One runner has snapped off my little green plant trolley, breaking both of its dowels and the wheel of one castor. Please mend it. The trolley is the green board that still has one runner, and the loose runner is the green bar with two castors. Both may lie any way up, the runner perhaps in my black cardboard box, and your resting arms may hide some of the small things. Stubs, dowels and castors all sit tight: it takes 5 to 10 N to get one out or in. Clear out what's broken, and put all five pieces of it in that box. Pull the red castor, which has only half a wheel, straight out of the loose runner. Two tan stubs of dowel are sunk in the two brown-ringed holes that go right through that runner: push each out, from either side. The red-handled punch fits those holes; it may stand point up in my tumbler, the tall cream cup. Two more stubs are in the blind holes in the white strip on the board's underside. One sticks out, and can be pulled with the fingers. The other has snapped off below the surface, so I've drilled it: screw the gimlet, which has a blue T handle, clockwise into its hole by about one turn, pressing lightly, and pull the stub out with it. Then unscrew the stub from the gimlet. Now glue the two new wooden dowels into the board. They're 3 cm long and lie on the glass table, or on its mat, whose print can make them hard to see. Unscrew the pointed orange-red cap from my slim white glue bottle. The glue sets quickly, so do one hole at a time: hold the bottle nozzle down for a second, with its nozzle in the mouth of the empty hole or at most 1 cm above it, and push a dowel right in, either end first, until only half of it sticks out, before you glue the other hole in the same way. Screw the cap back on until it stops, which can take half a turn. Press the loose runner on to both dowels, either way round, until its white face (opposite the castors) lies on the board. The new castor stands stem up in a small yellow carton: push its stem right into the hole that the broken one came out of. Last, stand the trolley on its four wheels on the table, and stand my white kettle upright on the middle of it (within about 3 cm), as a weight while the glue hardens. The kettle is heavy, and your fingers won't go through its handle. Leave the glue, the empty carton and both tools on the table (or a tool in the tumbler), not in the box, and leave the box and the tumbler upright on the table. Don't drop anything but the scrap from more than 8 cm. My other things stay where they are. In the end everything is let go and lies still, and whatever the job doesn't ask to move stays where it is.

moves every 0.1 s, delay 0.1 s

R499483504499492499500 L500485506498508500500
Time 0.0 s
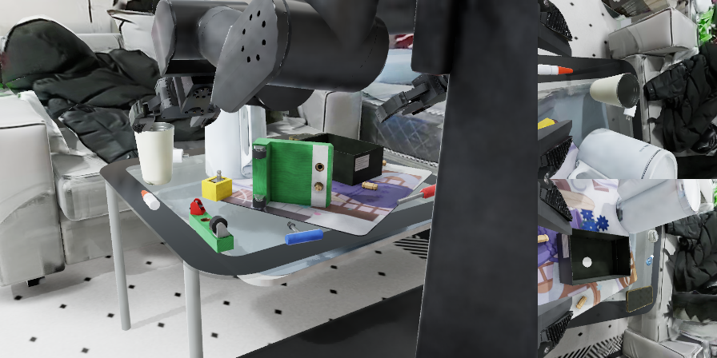C519 R564561523448561560576500566082e646486425 L452559488465558573590500543083e513510370

R499467508499484499500 L500470512496516499500
R500455516502480499500e539491541 L494457516497519501500
R501458515502480498500e536491544 L494458516497520501500e434499512
R501463516503481495500 L495462514497520502500e433492512
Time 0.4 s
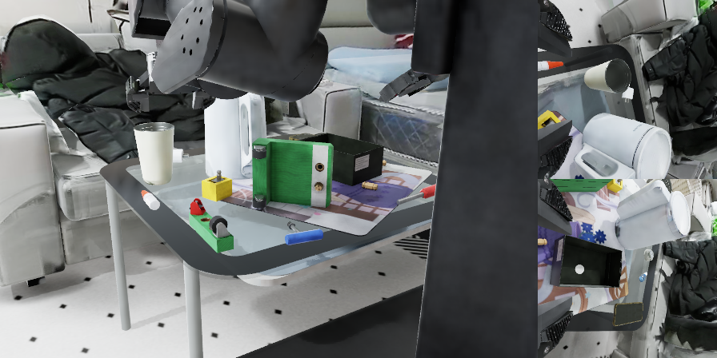C519 R563549525436562545559502581082e655484435 L454549492483563576597499522083e498511372

R499465517504482494500 L494463512497519504500
R498470517504482493500 L497469508496518505500
R498474516504482491500 L498472506495518506500
R498480516505484489500 L501479502493518507500
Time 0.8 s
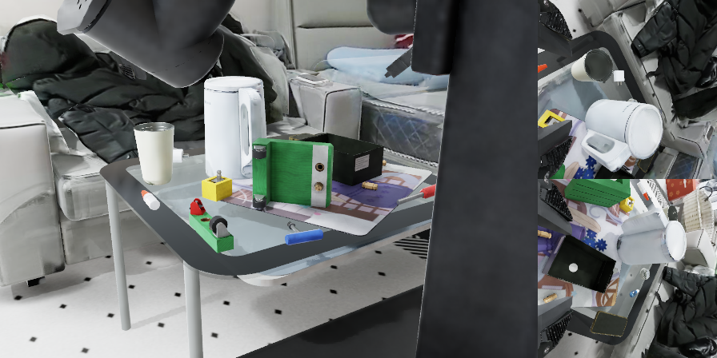C519 R562538530432568529535496594082e663483454 L453536496501568574600503495083e473505376

R497484515505484489500 L502484499492518507500
R496489513503485488500 L504490495491517508500
R497493514503486486500e501481571 L503494493490515509500
R497495513502486486500e497473570 L505497491489515508500
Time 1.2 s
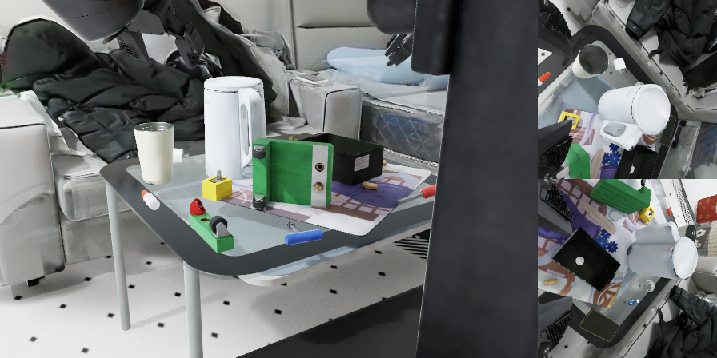C519 R561532534439578517512487599082e666479480 L454531495511577563595511470083e454493380

R498497513502486486500 L506498491488515508500e464460517
R498498513501486487500 L505500490488515508500e468459518
R498499511500485487500 L503499490488515508500
R498499512499485487500 L504500490488516507500
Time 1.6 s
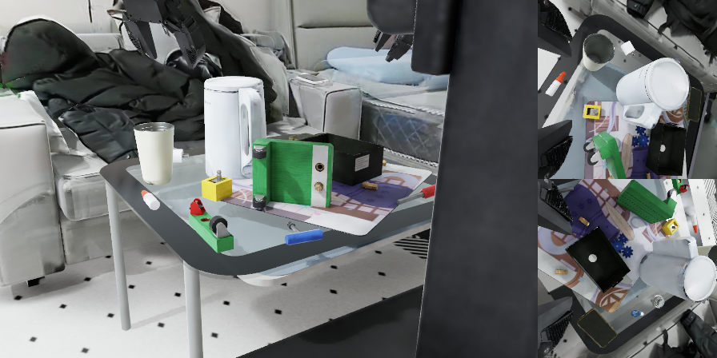C519 R560531538453588507488486598082e662467505 L458530491515587546585513448083e441479387

R499498513499485487500 L503499490489516506500
R502498514499486488500e478507524 L503499491490515505500
R498498509498486489500e478517519 L502500492492512504500
R496499505497489492500 L502500494493510503500
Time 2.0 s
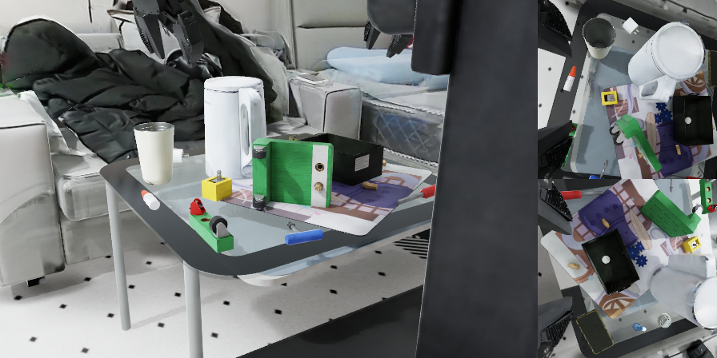C519 R560531543468595498466490594082e654460519 L460530487517594528570508429083e435469394

R497500505497490494500 L502500493493510502500
R498500506497490494500 L503500494493510502500
R498500506497491494500 L503500494493510501500
R498500504498494496500 L503500497496507501500
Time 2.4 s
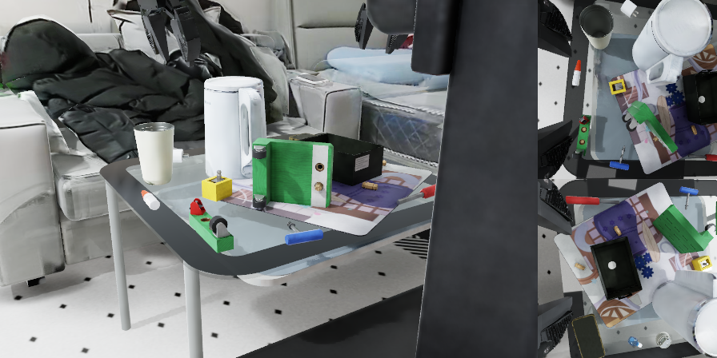C519 R559530545478597490452498587082e648463524 L461530483518597516559502420083e433465398

R498500502 L500500500499503501500
hold
hold
hold
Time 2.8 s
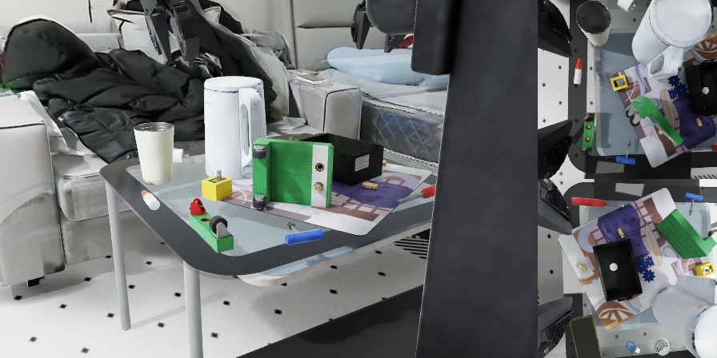C519 R558530545481597489448500586082e646464526 L461530483518598513556501417083e433464399

hold
L508498498501508502473
L516495496503515504473
L519494493504518506476
L518494493504518506487
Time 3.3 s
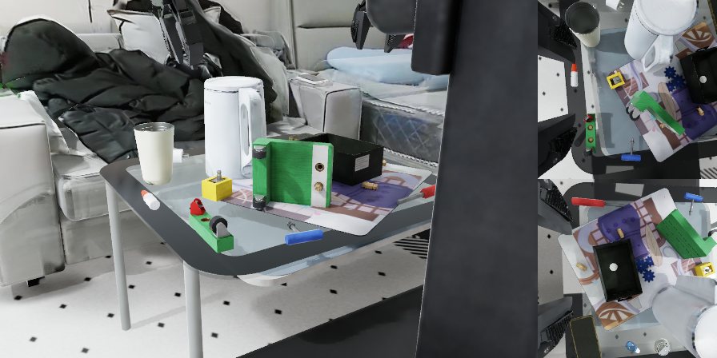C519 R558530545481597489448500586082e646464526 L465529483516598513544505410063e433464399

L519494493503519506500
L518494493503519506500
L518496492503519506500
L516498491502518506500
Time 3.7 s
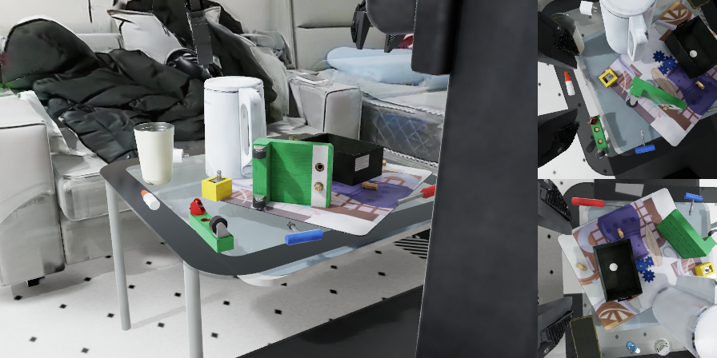C519 R558530545481597489448500586082e646464526 L473527481511598515517513402056e432462398

L515501490502518506500
L514504490502518506500
L511509488501518506500
L510512487501519506500
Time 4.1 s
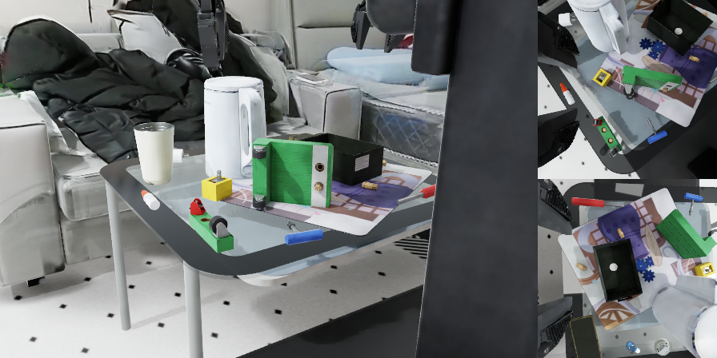C519 R558530545481597489448500586082e646464526 L479527477506599516489516402056e432462396

L507519485501519506500
L505524483501518505500
L500529481500516505500
L497533480500515505500
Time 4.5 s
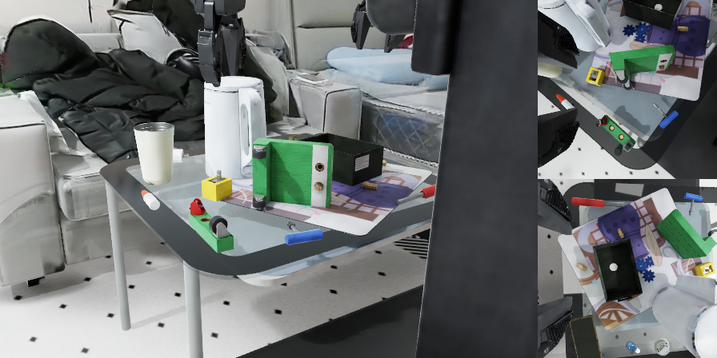C519 R558530545481597489448500586082e646464526 L482536472501598517459516410056e433462391

L498526484499511504500
L496527484499510503500
L495530485500511504500
L493534481499511504500
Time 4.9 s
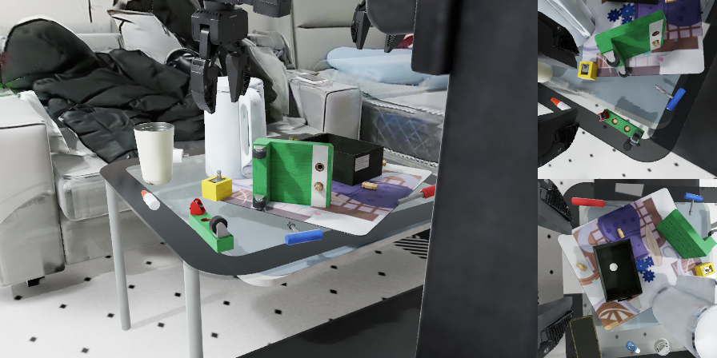C519 R558530545481597489448500586082e646464526 L481546467499598518444514418056e434462387

L495534481499512504500
L493534481499512504500
L494534481499511504500
L493534481499511504500
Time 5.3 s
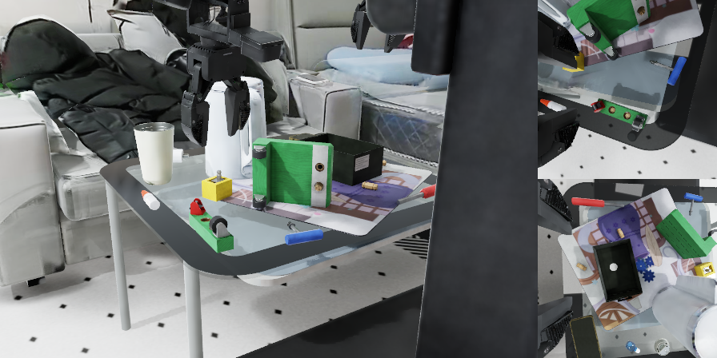C519 R558530545481597489448500586082e646464526 L478559461496598518430510429056e436463384

L495534481498512504500
L495531483498511504500
L499520490499507502500
L499516491499506501500
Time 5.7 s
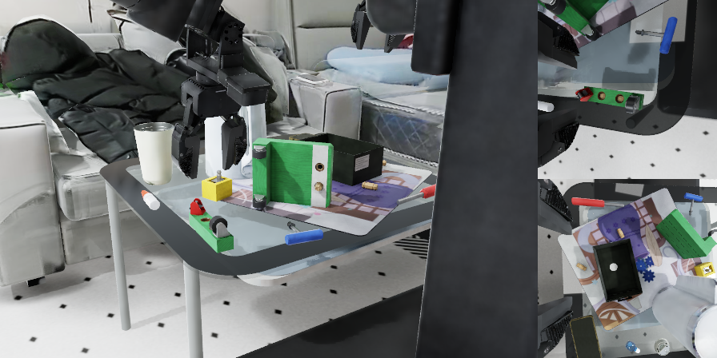C519 R558530545481597489448500586082e646464526 L476571455492598518420505441056e436466384

L499516492500506502500
L498516491500505502500
L501513492499505501500
L500510494499504501500
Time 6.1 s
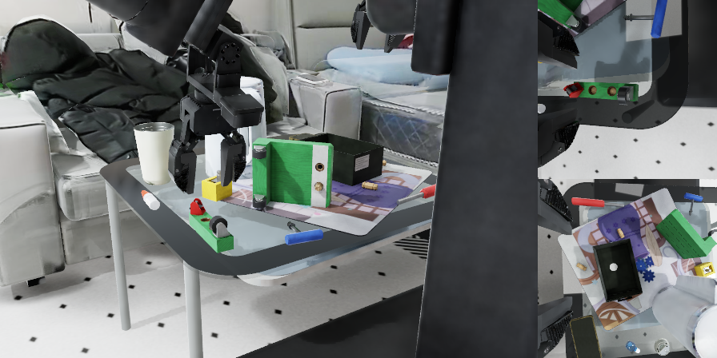C519 R558530545481597489448500586082e646464526 L475577452491598518415502447056e437467384

L501508496
L500508496500502500500
L500508496500503500500
L500507496500503501500
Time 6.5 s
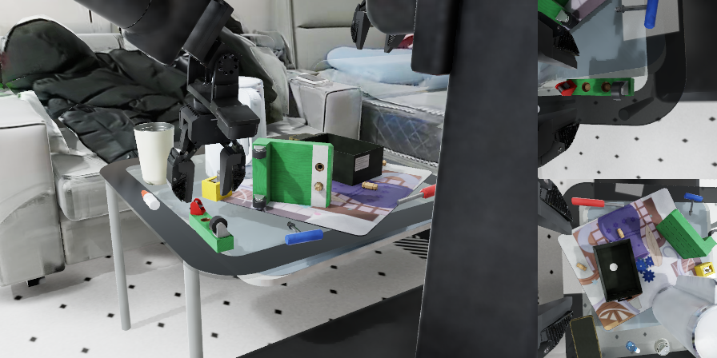C519 R558530545481597489448500586082e646464526 L474580450491598518413501451056e437468384

L501507496499503501500
L502504497
L501502499e502503496
Le502502495
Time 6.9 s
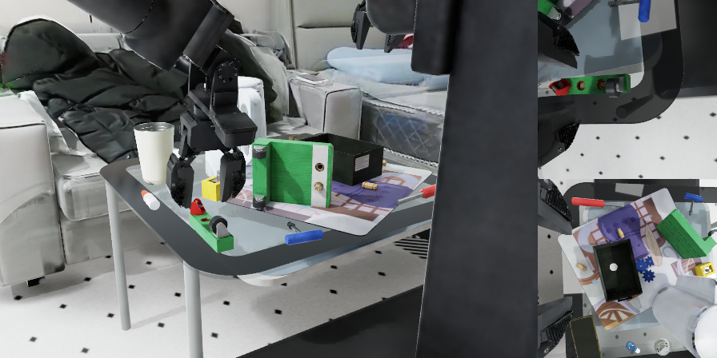C519 R558530545481597489448500586082e646464526 L474582449490598518411500454056e437469385

hold
hold
hold
L499510503501498500500
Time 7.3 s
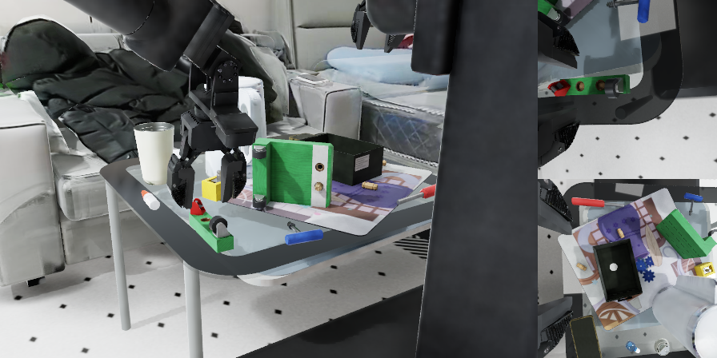C519 R558530545481597489448500586082e646464526 L475583449490598518411500454056e438470384

L499518506
L502519506
L502516504500499500500
L501513504
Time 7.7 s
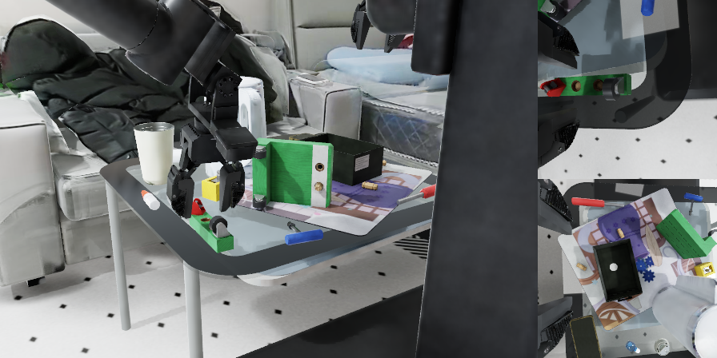C519 R558530545481597489448500586082e646464526 L474589452489598519412499452056e439474387

L502511503
L502509503501499499500
L502507501
L502507500
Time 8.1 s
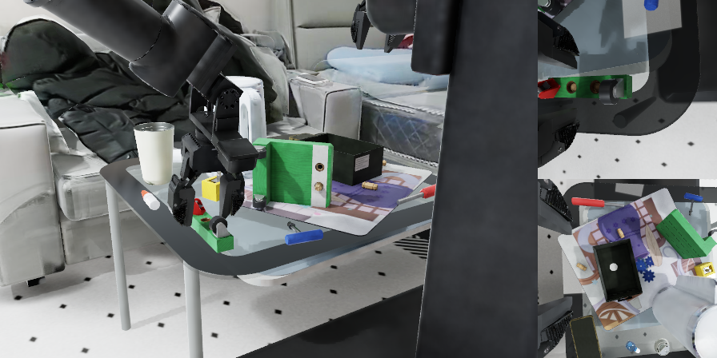C519 R558530545481597489448500586082e646464526 L473592453489598519413500451056e439476389

L502507501
L501507502
L501505501
L502503500
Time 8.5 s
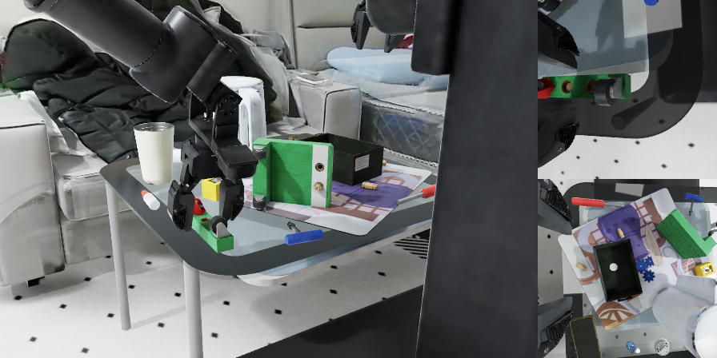C519 R558530545481597489448500586082e646464526 L473595453489598519413500451056e440477389

L503501500
L502501500500500500460
L502500500500500500460
L502500500500500500460
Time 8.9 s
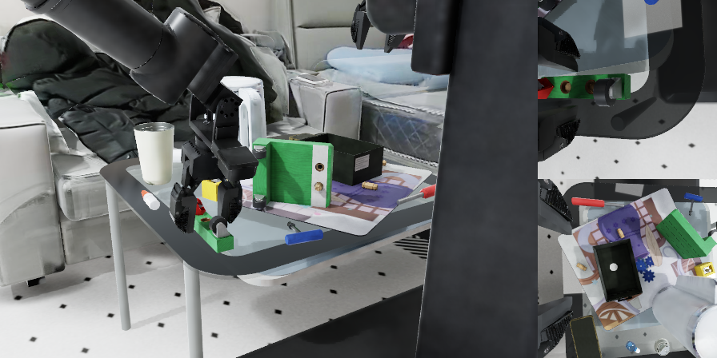C519 R558530545481597489448500586082e646464526 L473595453489598519413500451039e440478390

L501500500500500500470
L501500500500500500470
L501500500500500500470
hold
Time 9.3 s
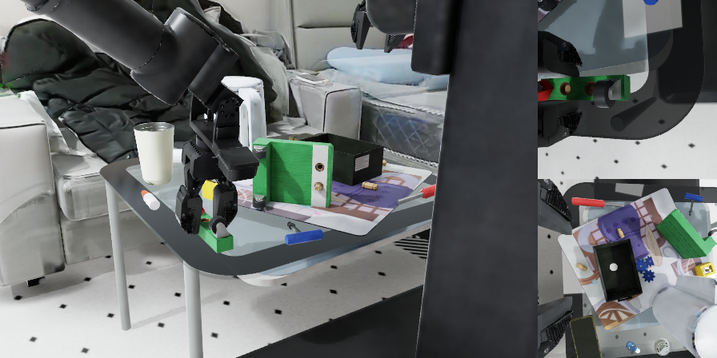C519 R558530545481597489448500586082e644465526 L473595453489598519413500451030e440477389

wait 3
R486497502496496501469 L503486500
R471493503492492502469 L504472501500502499490
R466492506491492503473 L502466503
R469493506492493504485 L506467506501505500490
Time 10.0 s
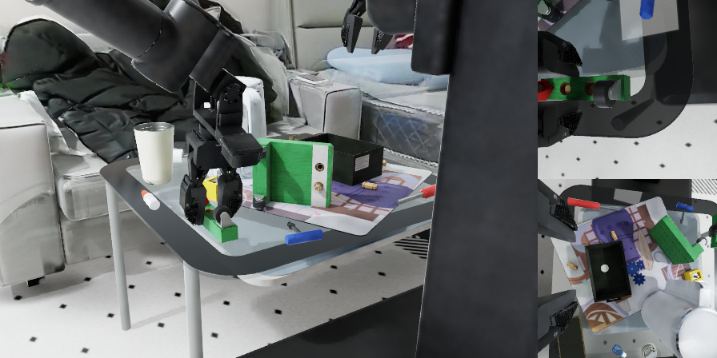C519 R551529545481596479442506581061e639468529 L476589453490598519412500452030e439475388

R471495504492493504500 L517469507501508498490
R471495502491492504500 L521469509501510498490
R481497502494495502500 L511479507501506499490
R484500499495496503500e487497507 L513480507501506499490
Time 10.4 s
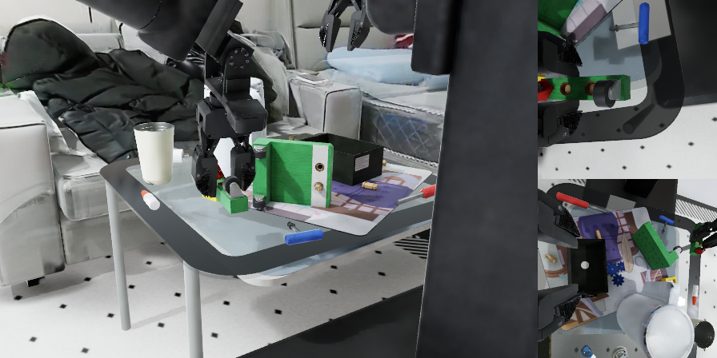C519 R539526546479592466433512573052e628472533 L482578455495598520408503462030e437471388

R480502494493494504500e485497507 L518476506501509499490
R477502495492493504500 L524471509502511498490
R484502497494495503500 L516479508502508498490
R487506492494495503500 L516480511502508498490
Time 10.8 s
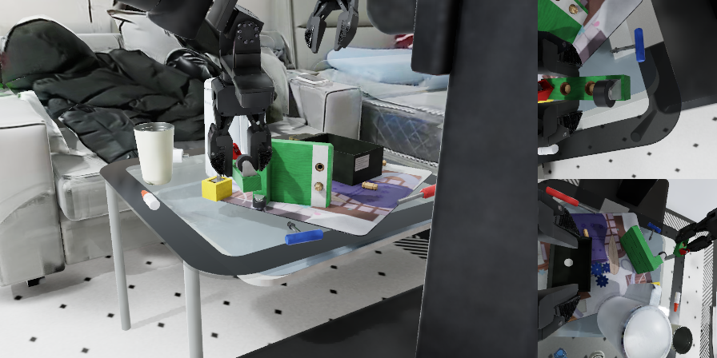C519 R530527543477586455426515565052e621473535 L491568457500598521404506474030e436471390

R484509485492494504500 L520478514502511498490
R482512480491493505500e486506501 L525474517503513498490
R490509488494496503500e493499502 L514483512502508499490
R493512486495496503500 L512487516503508498490
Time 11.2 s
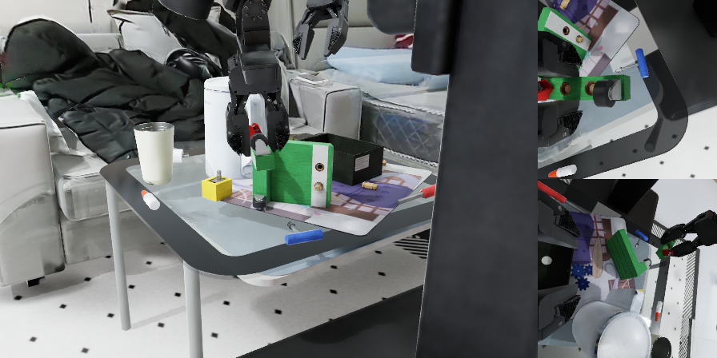C519 R525530537477580445420517558052e616476535 L498561461505597522401508487030e436471395

R491516477494494505500 L514488521503510498490e501509518
R490522469491493506500 L518486526503512498490e502511524
R494515480494496504500 L511491517502507499490
R497510489497499502500 L508495523503508499490
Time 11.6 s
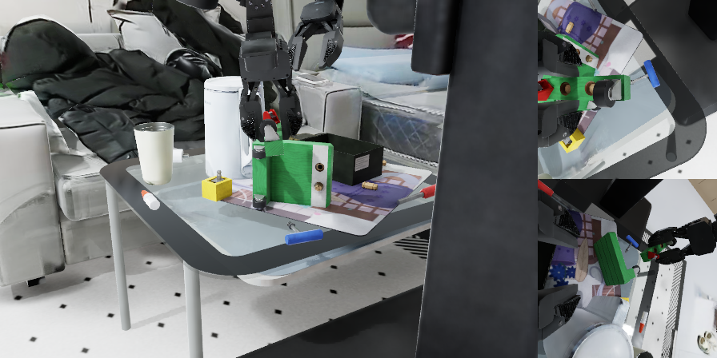C519 R521535529477573436415516550052e614479534 L504557468511596524401512501030e436474402

R497506491497499502500e500500500 L510498530504511498490
R497507489497498502500e499500500 L513496537505512498490
R498508491498498502500 L509499537504512499490
R497507490497498503500 L507502539504511498490
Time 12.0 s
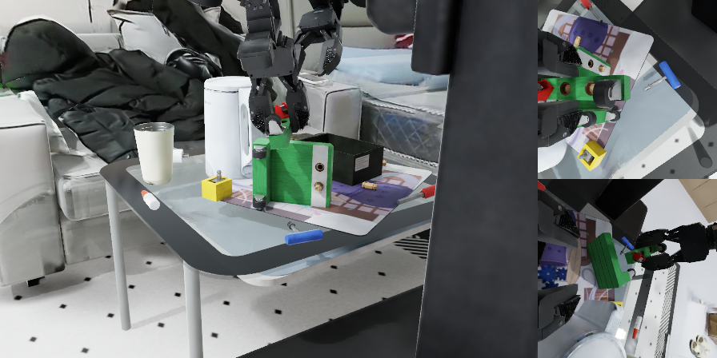C519 R520538525476570433413516547052e614481534 L509556478518595526402514517030e437476413

R497508490497498502500 L505504538504510499490
R498506493 L503502527503507500490
R498504494498499501500 L504501523503506499490
R499504494 L503502521503506499490
